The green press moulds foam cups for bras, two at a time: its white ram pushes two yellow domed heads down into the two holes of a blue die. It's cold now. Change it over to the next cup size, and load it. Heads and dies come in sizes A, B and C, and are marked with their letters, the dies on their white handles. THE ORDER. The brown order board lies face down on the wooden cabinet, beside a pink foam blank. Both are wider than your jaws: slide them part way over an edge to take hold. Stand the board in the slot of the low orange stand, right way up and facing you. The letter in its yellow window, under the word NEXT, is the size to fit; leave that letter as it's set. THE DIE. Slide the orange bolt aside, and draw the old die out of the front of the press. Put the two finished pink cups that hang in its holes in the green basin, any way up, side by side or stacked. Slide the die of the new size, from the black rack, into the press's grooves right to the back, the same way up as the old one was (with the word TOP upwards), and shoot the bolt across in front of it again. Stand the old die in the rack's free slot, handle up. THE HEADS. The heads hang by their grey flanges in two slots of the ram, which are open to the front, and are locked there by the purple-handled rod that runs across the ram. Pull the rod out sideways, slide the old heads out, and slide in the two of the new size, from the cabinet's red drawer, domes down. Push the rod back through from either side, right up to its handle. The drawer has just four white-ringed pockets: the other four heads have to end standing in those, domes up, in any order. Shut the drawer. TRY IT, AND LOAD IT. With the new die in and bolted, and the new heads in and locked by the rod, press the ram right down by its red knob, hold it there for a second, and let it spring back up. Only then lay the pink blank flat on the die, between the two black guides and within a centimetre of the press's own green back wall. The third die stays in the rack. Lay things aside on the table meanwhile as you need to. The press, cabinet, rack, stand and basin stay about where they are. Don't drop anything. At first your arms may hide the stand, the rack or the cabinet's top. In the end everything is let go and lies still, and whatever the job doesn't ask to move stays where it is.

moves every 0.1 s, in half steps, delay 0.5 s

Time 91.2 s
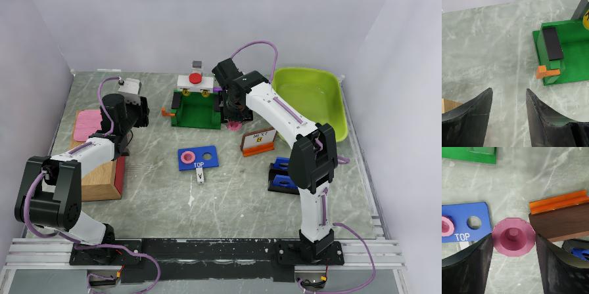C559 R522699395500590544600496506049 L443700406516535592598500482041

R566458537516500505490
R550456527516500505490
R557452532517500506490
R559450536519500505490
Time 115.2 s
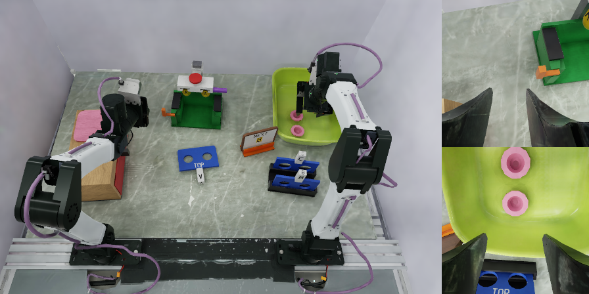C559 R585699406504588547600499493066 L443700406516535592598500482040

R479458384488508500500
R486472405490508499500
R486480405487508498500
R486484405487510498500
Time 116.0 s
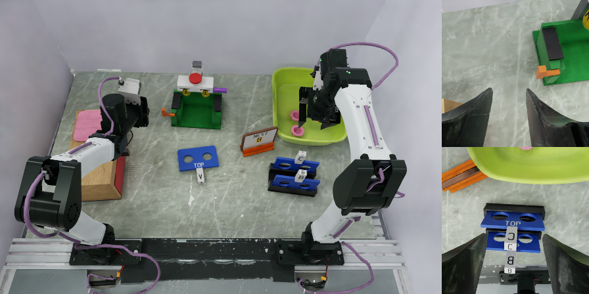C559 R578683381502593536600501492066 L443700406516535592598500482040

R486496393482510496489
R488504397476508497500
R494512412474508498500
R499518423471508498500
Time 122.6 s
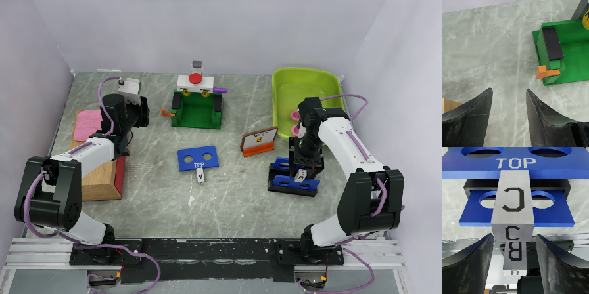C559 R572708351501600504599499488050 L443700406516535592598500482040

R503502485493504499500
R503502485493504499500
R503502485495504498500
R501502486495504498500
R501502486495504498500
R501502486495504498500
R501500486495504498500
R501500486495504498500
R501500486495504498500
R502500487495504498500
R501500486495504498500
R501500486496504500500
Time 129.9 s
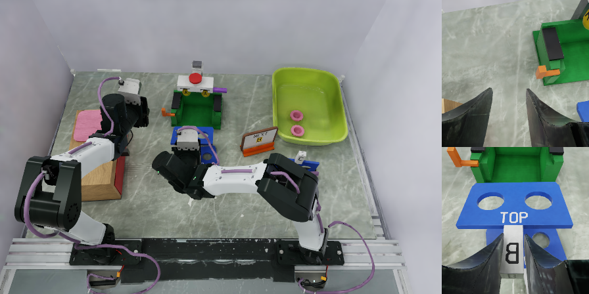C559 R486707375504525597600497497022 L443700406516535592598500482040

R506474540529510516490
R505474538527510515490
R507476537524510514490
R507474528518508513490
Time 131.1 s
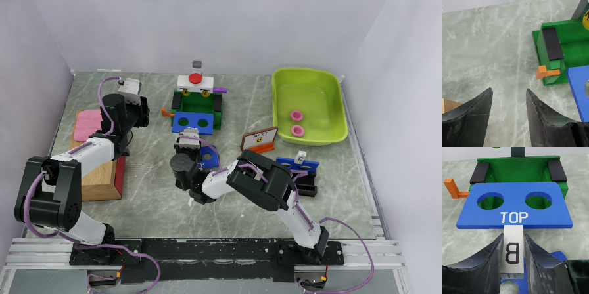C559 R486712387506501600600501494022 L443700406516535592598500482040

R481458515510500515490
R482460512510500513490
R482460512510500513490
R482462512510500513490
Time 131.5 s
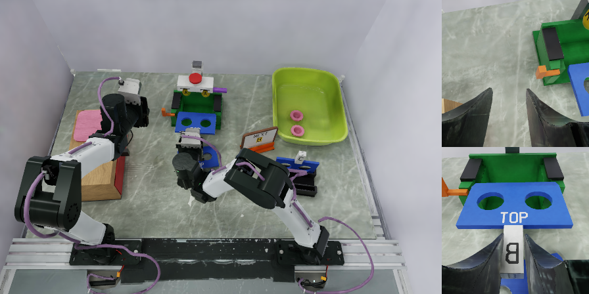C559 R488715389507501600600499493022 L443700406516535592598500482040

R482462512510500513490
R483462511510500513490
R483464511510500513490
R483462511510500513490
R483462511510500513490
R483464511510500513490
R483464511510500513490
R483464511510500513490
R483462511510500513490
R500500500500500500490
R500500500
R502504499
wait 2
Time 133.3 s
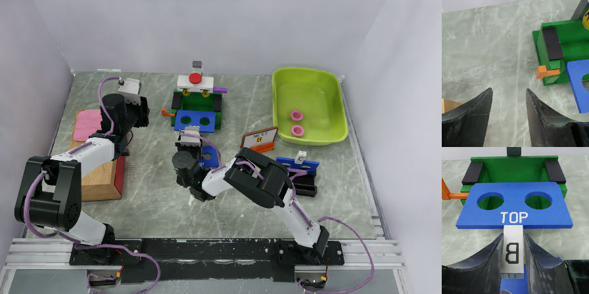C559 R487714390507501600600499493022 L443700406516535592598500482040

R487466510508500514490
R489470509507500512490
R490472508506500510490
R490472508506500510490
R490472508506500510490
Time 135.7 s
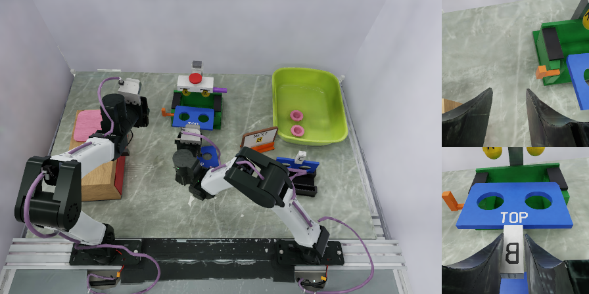C559 R486710392508498600600505493022 L443700406516535592598500482040

R500500500
R500502500499500498490
R501512497498500497490
R501520497497500495490
R501528497496500493490
R503534496495500491490
R503540496495500491490
R503538496495500491490
R503538496495500491490
R503536496495500491490
R503536496495500491490
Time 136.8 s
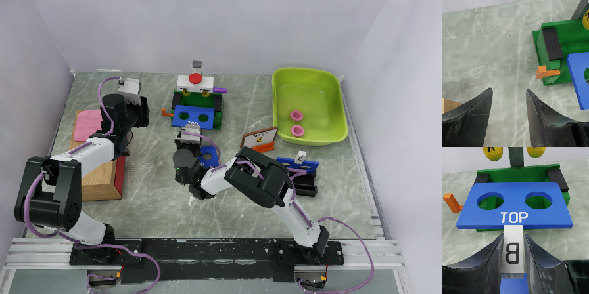C559 R486710392508498600600506493022 L443700406516535592598500482040

R503536496495500491490
R503534496495500491490
R501530497496500493490
R501526497496500493490
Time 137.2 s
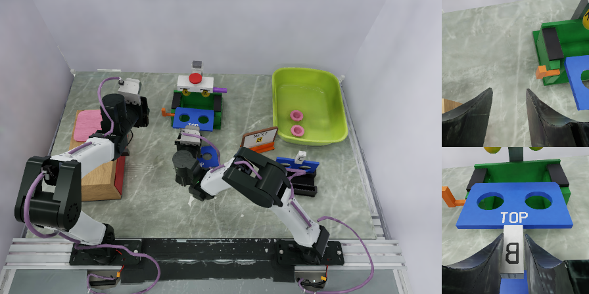C559 R486713392508499600600504493022 L443700406516535592598500482040

R501524497497500495490
R501522497497500495490
R501522497497500495490
R503522496497500495490
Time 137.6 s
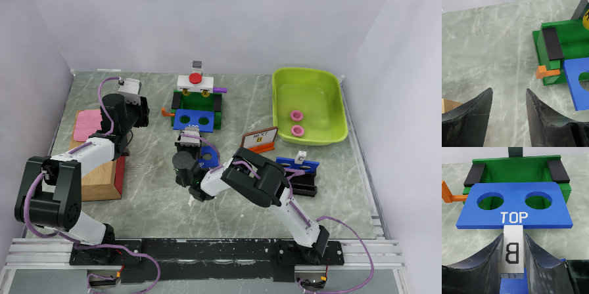C559 R486715392508499600600502492022 L443700406516535592598500482040

R503520496497500495490
R503520496497500495490
R501520497497500495490
R501520497497500495490
R503520496497500495490
R503520496497500495490
R501520497497500495490
R503522496497500495490
R503522496497500495490
R502522495497500495490
R502522495497500495490
R502522495497500495490
R502522495497500495490
R502522495497500495490
R503520496497500495490
R503514498
R502508499
R502506499
R502506499
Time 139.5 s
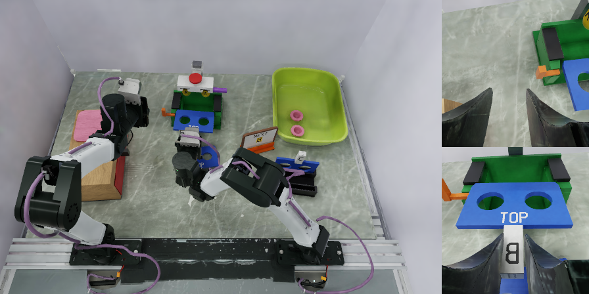C559 R486716392508500600600501492022 L443700406516535592598500482040

R502504499
R502504499
R501506497
R502504499
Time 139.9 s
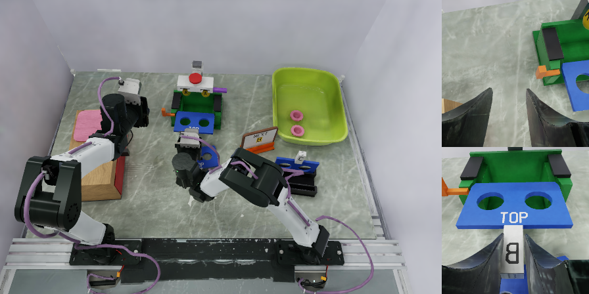C559 R486717391508500600600500492022 L443700406516535592598500482040

R502504499
R502504499
R502504499
R502504499
R503506501
R501506502
R501506506501500497490
R501506511
R501506518503500498490
R501506522
R502506529503498498490
R504506532
R502504537
R503502542503498496490
R500502546
R500500546
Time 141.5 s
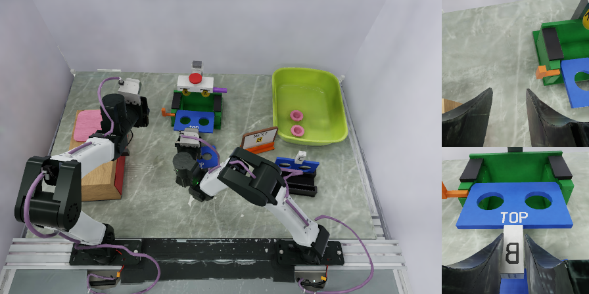C559 R486718393508499600600501492022 L443700406516535592598500482040

R499498544
R500498541
R500498532
R499498528
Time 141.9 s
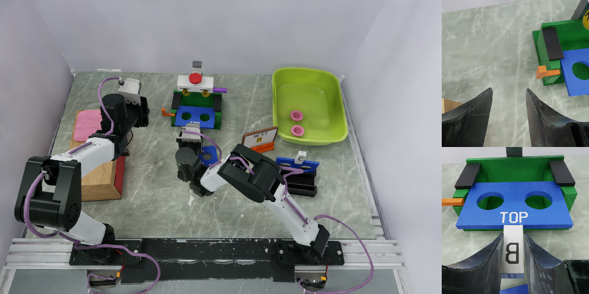C559 R487718399508498600600501492022 L443700406517535592598500482040

R499498523
R499500523
R499500523
R499498523
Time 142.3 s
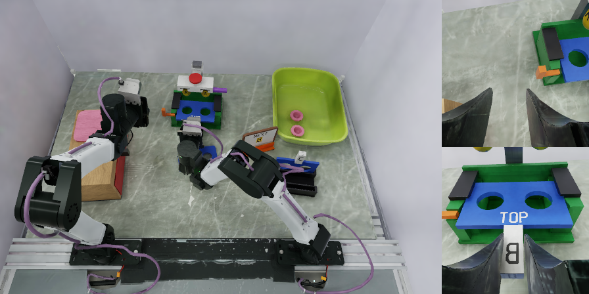C559 R487718406508497600600501492022 L443700406517535592598500482040

R498498522
R498498517
R497500511
R497498506
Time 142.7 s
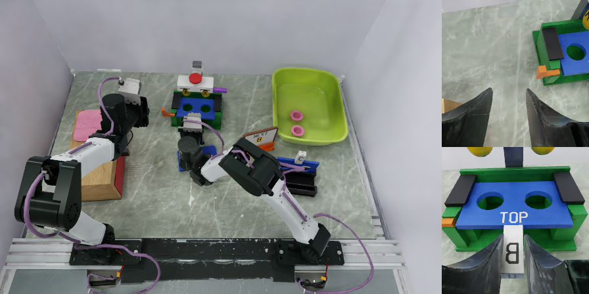C559 R488718408507497600600501493022 L443700406517535592598500482040

R497498504
R497498504
R497498504
R497500504
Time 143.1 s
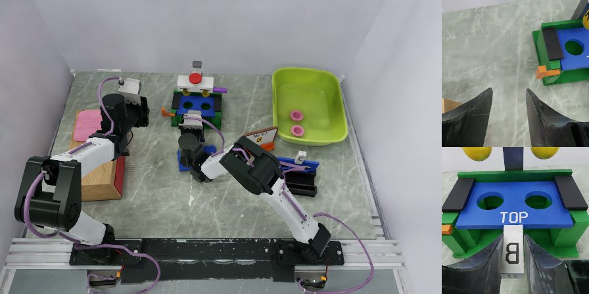C559 R488718411507497600600500493022 L443700406517535592598500482040

R497498504
R497498504
R497498504
R497498504
R497500504
R499500503
R498498505499500498516
R498500505499500498516
R499500510493500499515
R501504511487500498500
R503506514480500497500
R503500517475500500500
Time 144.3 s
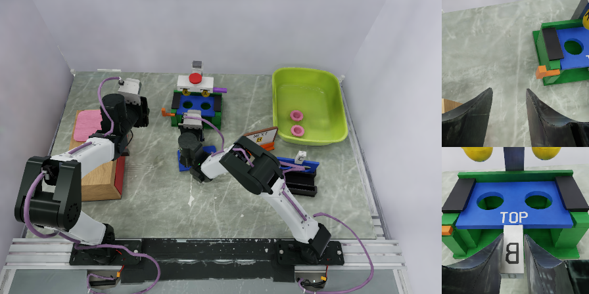C559 R488718411507497600600500493022 L443700406517535592598500482040

R501488513481498503500
R498474513482500505500
R498464513483500507500
R497460511486500508500
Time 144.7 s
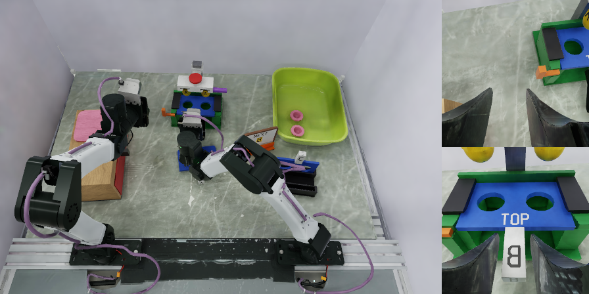C559 R487719412507500600600499493037 L443700406517535592598500482040

R499460507490500508500
R502462503495500507500
R501464502498502505500
R498460501501502506500
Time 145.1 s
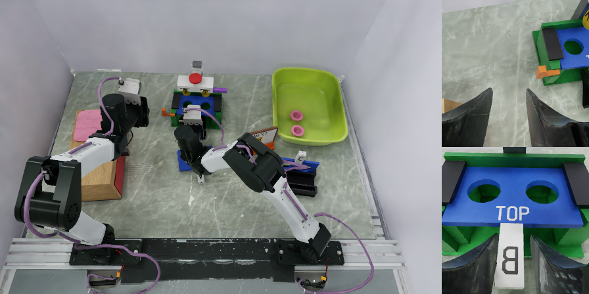C559 R488724414507511599600496494037 L443700406517535592598500482040

R499456503502502508500
R499456503502502508500
R499456503504502507500
R499454503504502507500
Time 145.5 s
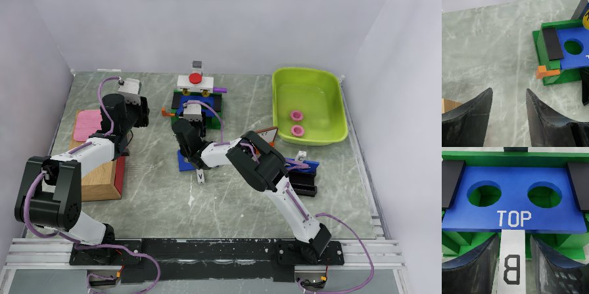C559 R488724416506517598600496494037 L443700406517535592598500482040

R497452504505502509500
R497452504505502509500
R499452503505502509500
R499452503504502507500
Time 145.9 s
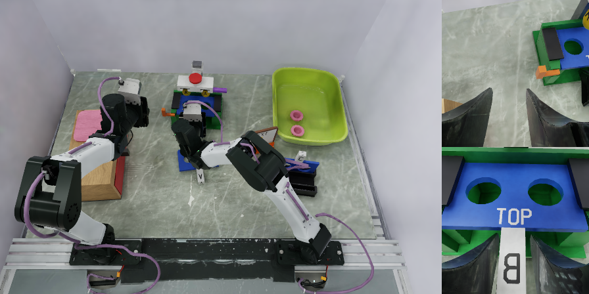C559 R488724415506518598600496494037 L443700406517535592598500482040

R499452503504502507500
R499452503504502507500
R500500500500500500500
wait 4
R500500500
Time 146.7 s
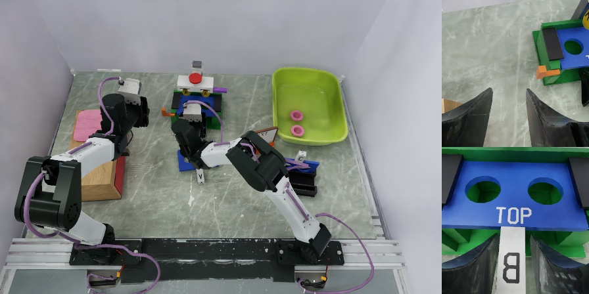C559 R488725415507518598600495494037 L443700406517535592598500482040

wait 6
R501500502500500500472
R501500502500500500472
R500500504500500500481
R498500505500500500488
R498500508500500500488
R499500510500500500488
R499500510
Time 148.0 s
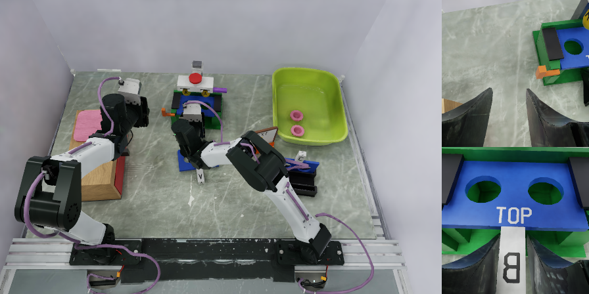C559 R488725415507518598600495494025 L443700406517535592598500482040

R498502508
R498502508
R499502507
R499502507
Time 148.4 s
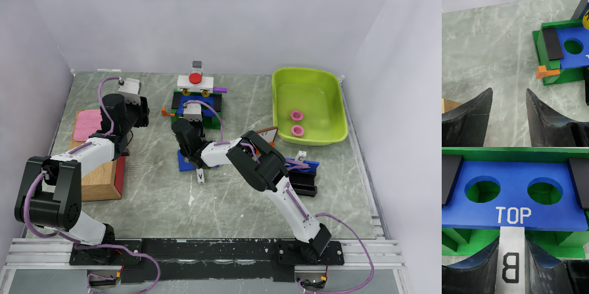C559 R488724416506518598600495494022 L443700406517535592598500482040

R498502508
R498502508
R499500507
R499502507
R499502507
R498502508
R498502508
R499502507
R498500505500500500529
R497500504500500500529
R499496494501500502525
R499498482
R500494468502502503500
R505488456503504505500
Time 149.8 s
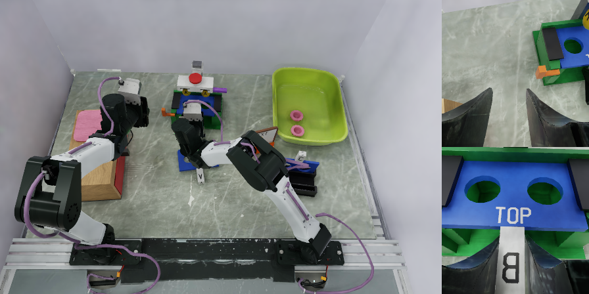C559 R488724416506518598600495494023 L443700406517535592598500482040

R505478438503504505500
R500458429504504507500
R496434422507504508500 L505500502
R498426419507506508500 L512502505
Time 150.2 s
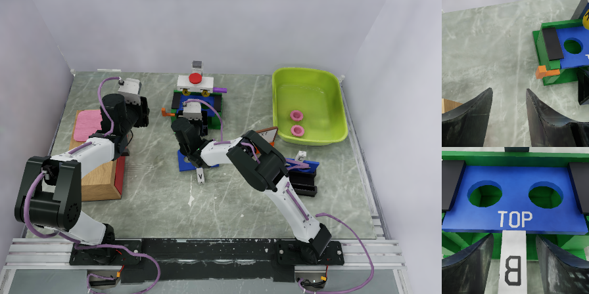C559 R488724416506518598600496494050 L443700406517535592598500482040

R508438411502504503500 L526508511
R517454403 L539510517
R523480418495502496500 L536510519
R529496416494500494500 L535502526
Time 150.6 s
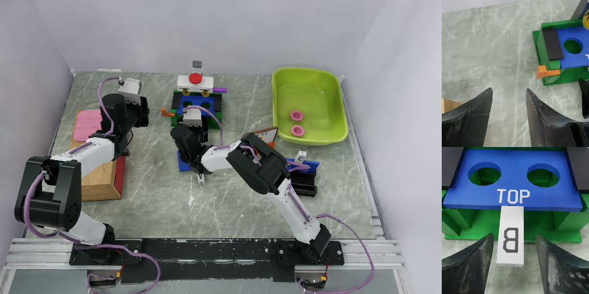C559 R487724409506518598600496495050 L443700406517535592598500482040

R533506411493496492500 L532492533505496497500
R537512402492494490500 L537492539507496496500
R533506395493490492500 L538494540507496496500
R530502397494490494500 L532496542505494497500
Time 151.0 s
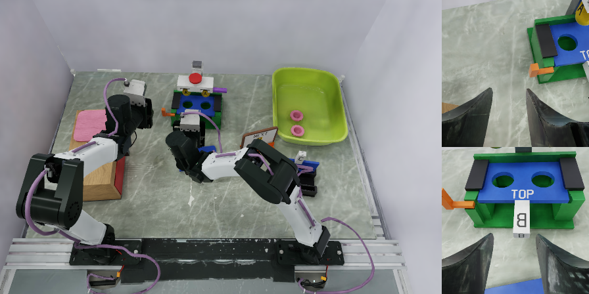C559 R485711396502515599600502497050 L448703405519538591598501479040

R534506396494490494500 L527494545505494497500
R532510425496494493500 L516488537507494496500
R533520427496496493500 L511488537507494496500
R535528430498496492500 L509492536505494497500
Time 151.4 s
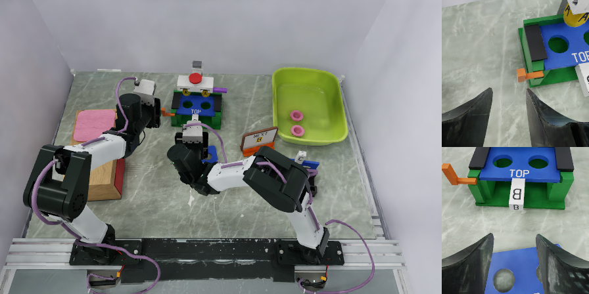C559 R487712385498518598600501502050 L453704408519538590598501479040

R536530432498496492500 L510490538505496497500
R532534443501498493500 L509490532505496497500
R525532463505502497500 L505490522505496497500
R527532474508506498500 L503490519504496495500
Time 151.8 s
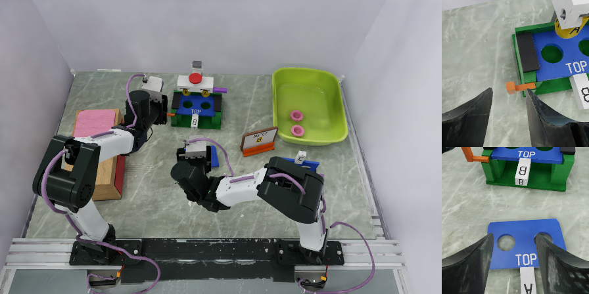C559 R488710371490520598599502510050 L457706412519538591598501479040

R523532480508506498500 L503490519504496495500
R523538483506506494500 L504490516505498497500
R524544486505504493500 L504490516505498497500
R527544487504504491500 L503490514505498497500
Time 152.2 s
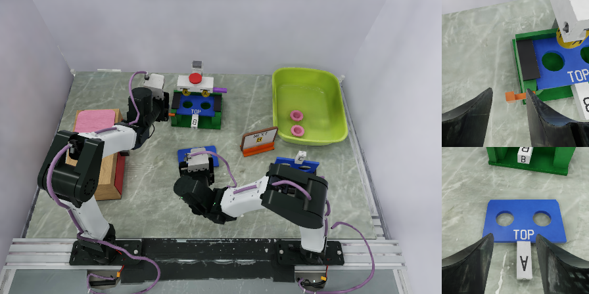C559 R490714363485521597599499515050 L458706416518538591598501480040

R527544487505504488500 L503490514
R525542488505504488500 L503490514
R524540486504504486500 L502492512
R527538487504504486500 L502492512
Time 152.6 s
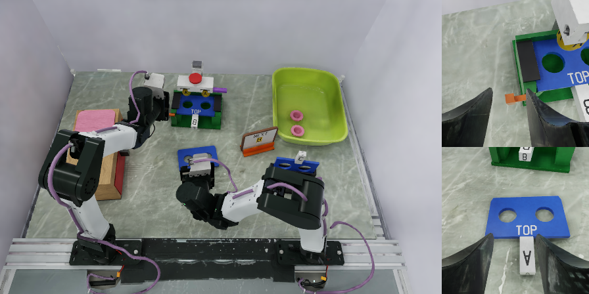C559 R489716361485518597599504515050 L458706416518537591598501480040

R527534487501504486500 L502492512
R528530489501504486500 L502492512
R526530490501504486500 L502492512
R526530490501504486500 L502492512
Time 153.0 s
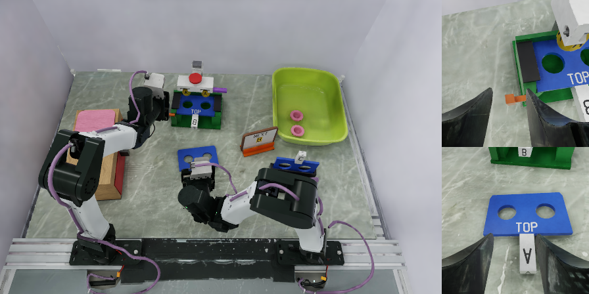C559 R490718360485516598599505515050 L458706416518537591598501480040

R528530489500504484500 L501492511
R528532489500504484500 L501494506
R528532489499504482500 L499496503
R528532489499504482500
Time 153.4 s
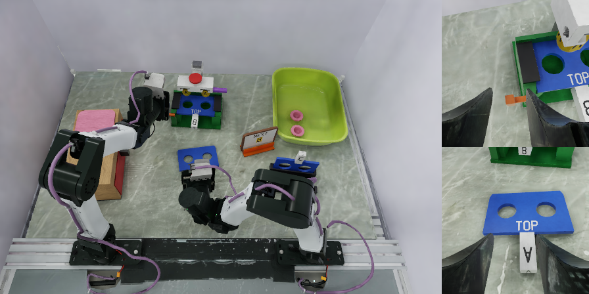C559 R490719360485515598599505515050 L458706417518537591598501480040

R527532487499504482500
R528532489499504482500
R527532487499504482500
R528532489499504482500
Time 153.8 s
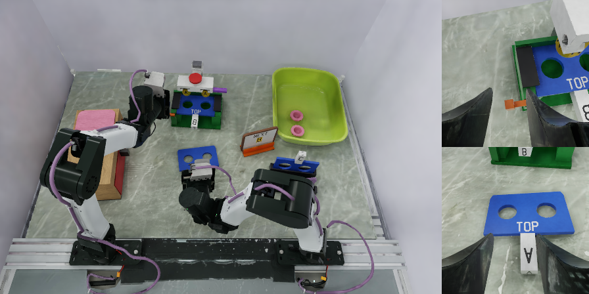C559 R489719360485514598599506514050 L459705418518536592598500480040

R528532489499504482500
R500500500500500500500 L500500500
hold
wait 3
R507510496499500494500
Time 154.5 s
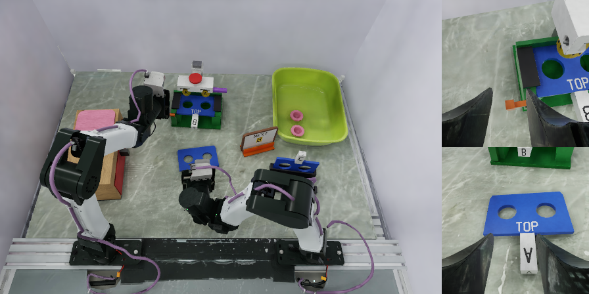C559 R490719360485514598599506514050 L458705418518535592598500481040

R520526491499502487500
R527534487499502482500
R528534489499502482500
R528532489499502482500
R526532490499502482500
R525532488498504485500
R525530488498504485500
R525532488498504485500
R526532490498502485500
R526532490498504485500
R526532490498504485500
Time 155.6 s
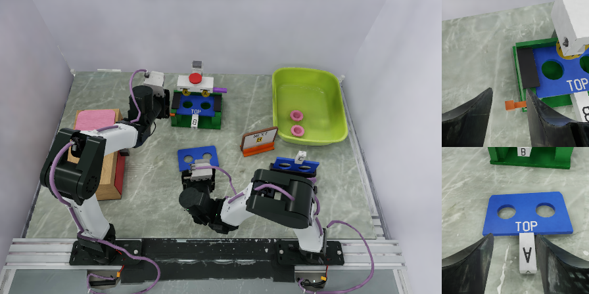C559 R490719360485514598599506514050 L459705418518535592598500481040

R526532490498504485500
R526532490498504485500
R526532490498502485500
R526532490498504485500
R526532490498504485500
R500500500500500500500
hold
hold
hold
hold
R500500500
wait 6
R502502499
R505506497501500497500
R510510497500502496500
R513516495501502493500
R517520493499502489500
R517522493499502489500
R521526493499502487500
R525530491498504485500
R525532491498504485500
R526532490498504485500
R526532490498504485500
R526532490498504485500
R526532490498504485500
R525532491498502485500
R525530491498502485500
R519522494499502489500
R512512498500502491500
R510510497501502493500
R510510497501502493500
R510510497499502494500
R508508498
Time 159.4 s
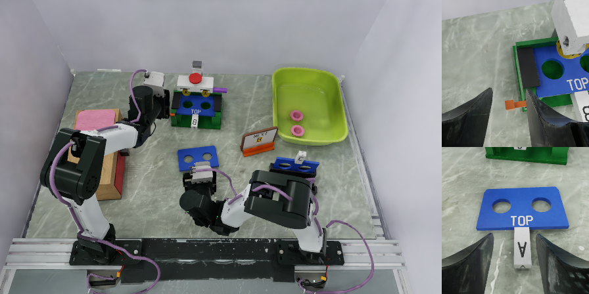C559 R491721359486515598599502514050 L459705418518535592598500481040

R508508498
R506506499
R506504499
R506504499
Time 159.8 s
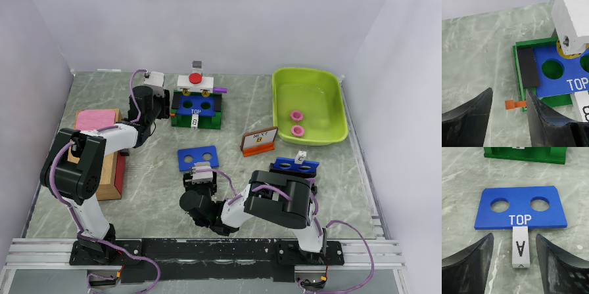C559 R492722359487515598599501513050 L459705418518535592598500481040

R506504499
R506504499
R506504499
R506504499
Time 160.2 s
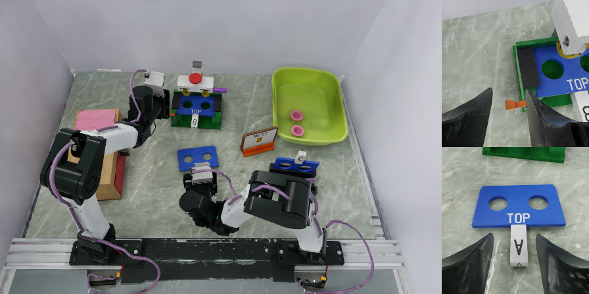C559 R492722359487516598599500513050 L459705418518535592598500481040

R506504499
R504502500
R503502498
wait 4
L500504500
L500508500498500501500
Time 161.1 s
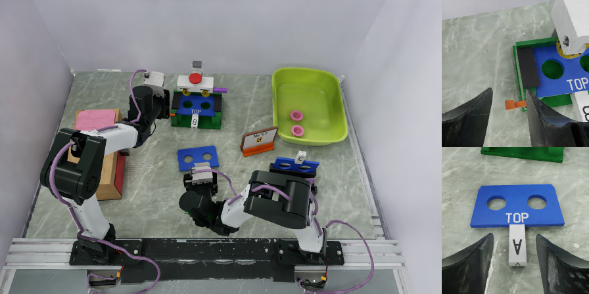C559 R493723359488516598599499513050 L459705418518535592598500481040

L500522500494502501500
L502534499491504500500
L502544499489504501500
L503548498488506500500
L505538497491506500500
L505530497493506499500
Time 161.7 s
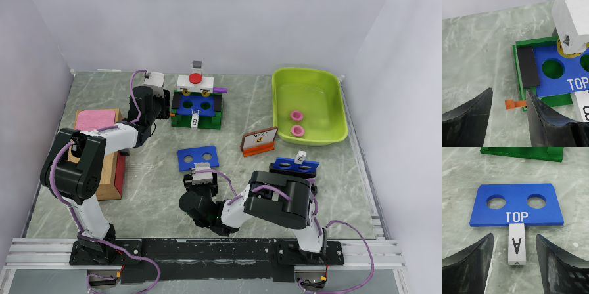C559 R493723359488516598599498513050 L459706418518536592598500481040

L506514499495506498500
L508506498497506499500
L519502494499508498500
L529500491499510498500
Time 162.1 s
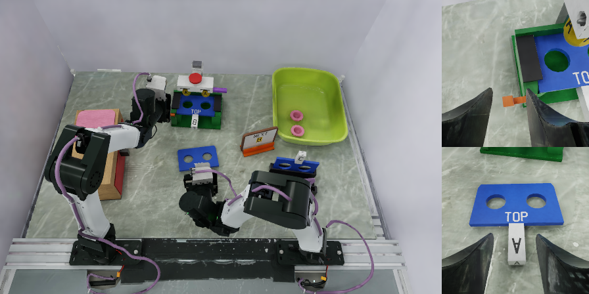C559 R493723358488516598599498513050 L459712418518541590598500480040

L541500487499514498500
L555500483498518497500
L557500482498518497500
L556500481498518497500
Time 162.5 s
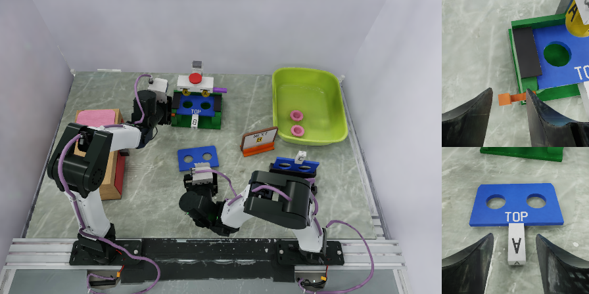C559 R493723358488516598599498513050 L459715417519542588598500479040

L549500484498516497500
L542500486498516497500
L541498487498516497500
L541498487498516497500
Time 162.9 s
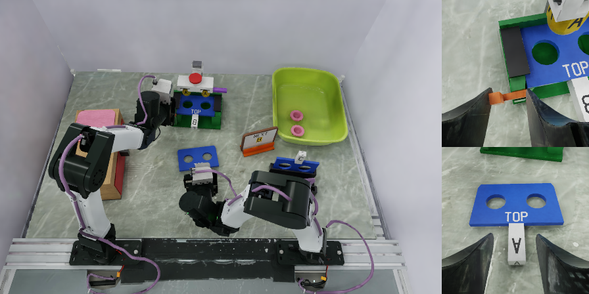C559 R493723358488516598599498513050 L464715416522543588597500475040

L539498488498514497500
L537498489498514497500
L529500491498512497500
L523500492498510497500
L518500495498510497500
L518500495498510497500
L512500498498508497500
L506500499498506497500
L503500501498506497500
L501500502498506497500
L504500500498506497500
L506500499498506497500
L506500499498506497500
L506500499498506497500
L506500499498506497500
L506500499498506497500
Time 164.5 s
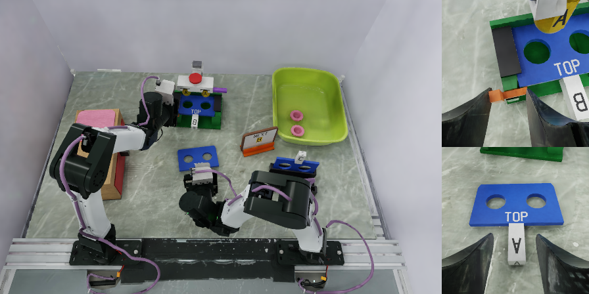C559 R493723358488516598599498513050 L465715415524543587596500474041

L506500499498506497500
L506500499498506497500
L506500499
L506500499
L506500499
L506500499
L506500499
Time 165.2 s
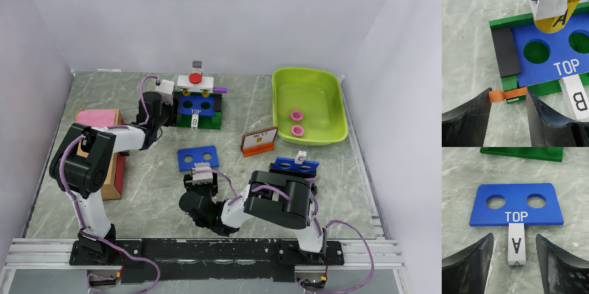C559 R493723358488516598599498513050 L465715415525543587596499473041

R501504502 L501496497502498499500
R500508504498498501500 L495494496504494500500
R500520509497498502500 L484486484509488500500
R500530512495496503500 L474476473513482499500
R499542514493496504500 L463458459516480500500
R497554511493496504500 L458424457521480500500
R497554511494496501500 L443400472524482498500
R496546509495496503500 L430398481521484497500
